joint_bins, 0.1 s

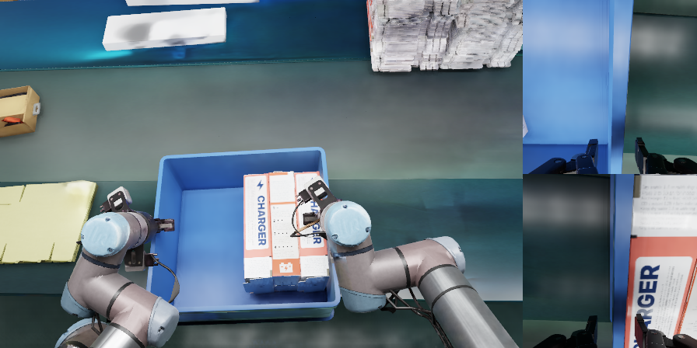R joints 104 -106 136 -144 -94 11, 383 -95 194, 42 2 -91, -5 100 0, 42. L joints 64 -126 145 -130 -78 -27, 361 339 191, 42 3 -91, -6 100 0, 42. Camera -7 -14 1160, 46 8 -88, 3 -100 -8

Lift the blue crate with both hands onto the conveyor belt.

128 128 128 128 128 128 121 128 128 128 128 128 128 123
